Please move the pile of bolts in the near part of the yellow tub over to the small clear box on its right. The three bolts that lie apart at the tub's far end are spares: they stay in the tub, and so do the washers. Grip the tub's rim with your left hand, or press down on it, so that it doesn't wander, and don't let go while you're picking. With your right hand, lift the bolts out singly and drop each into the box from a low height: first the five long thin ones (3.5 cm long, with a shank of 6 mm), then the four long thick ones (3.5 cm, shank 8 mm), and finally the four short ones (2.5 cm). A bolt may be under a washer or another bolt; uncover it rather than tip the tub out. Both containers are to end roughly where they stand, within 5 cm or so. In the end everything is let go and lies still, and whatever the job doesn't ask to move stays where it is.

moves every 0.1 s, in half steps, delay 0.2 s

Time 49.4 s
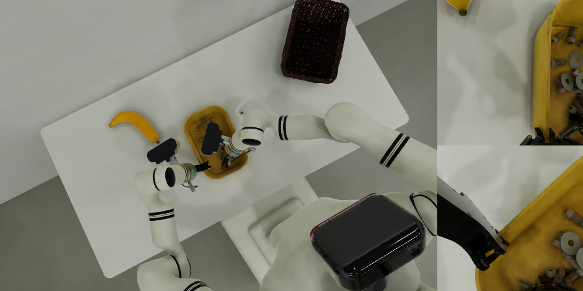C583 R501751268478596484523521595000e565646279 L484743257528596509585471545009e469663197

R508502514
R508502512
R510502514
R508502512
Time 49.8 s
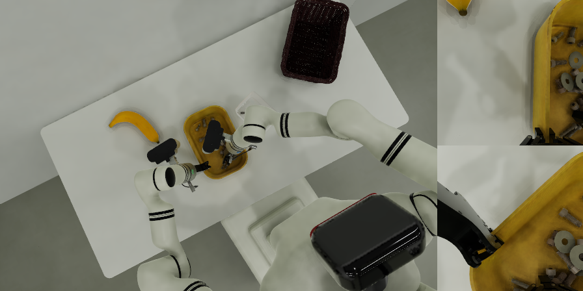C583 R502751269478596484523521595000e566645281 L484743257528596509585471545009e469663197

R507496507
R505490505
R507488507
R507486507
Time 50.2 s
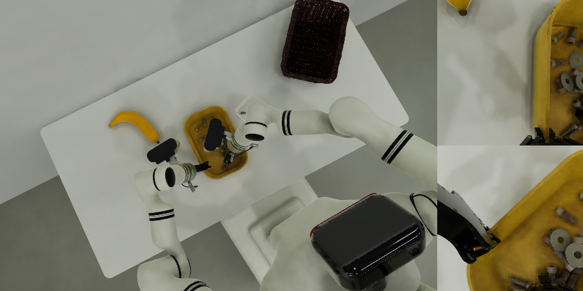C583 R503750270478596484523521595000e567645282 L484743257528596509585471545009e469663197

R505492507
R503498505
hold
R501502504
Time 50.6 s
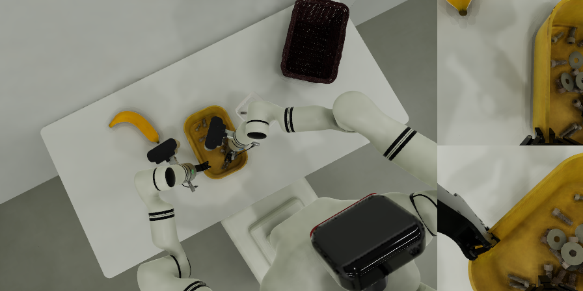C583 R503748271478596484523521595000e568643284 L484743257528596509585471545009e469663197

R501502504
hold
hold
hold
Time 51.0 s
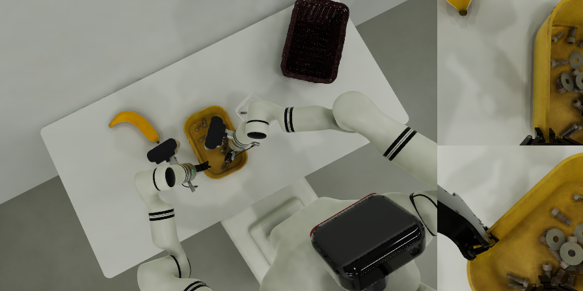C583 R503748271478596484523521595000e568643284 L484743257528596509585471545009e469663197

R504490503500500500514
R507482503500500500507
R521466510
R534456512
R532466514
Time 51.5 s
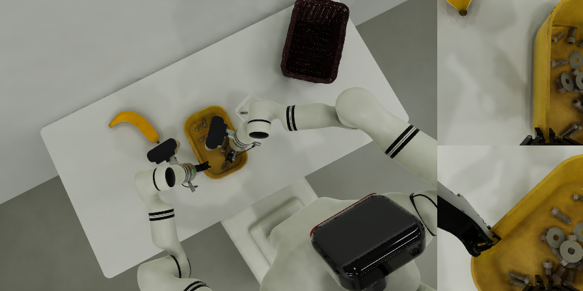C583 R506743271478596483524522595005e570640288 L484743257528596509585471545009e469663197

R526480511
R515492505e518502512
R505500505e511510504
hold
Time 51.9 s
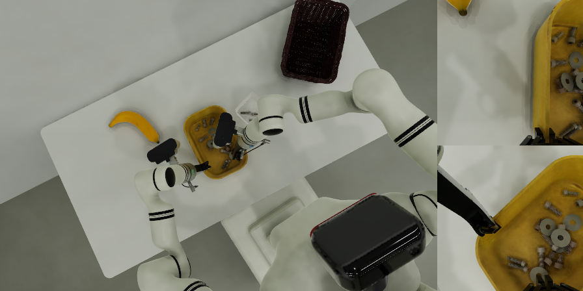C583 R510739272478596484523521595005e574636293 L484743257528596509585471545009e469663197

hold
hold
hold
R498502498504484501519
